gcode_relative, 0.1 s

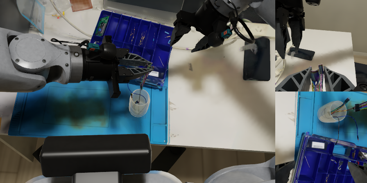R 396 -193 222, -9 39 -92, 3 92 39, 62. L 319 -94 253, 13 -95 -29, -99 -13 0, 15. Camera 0 -16 846, 40 -8 -91, -5 -100 7

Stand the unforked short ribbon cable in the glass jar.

T1 G91 G1 X0.0 Y0.0 Z0.0 A0.0 B0.0 C0.0 S61.9
T2 G91 G1 X-0.8 Y-1.4 Z-0.1 A-0.1 B0.1 C-0.1 S0.0
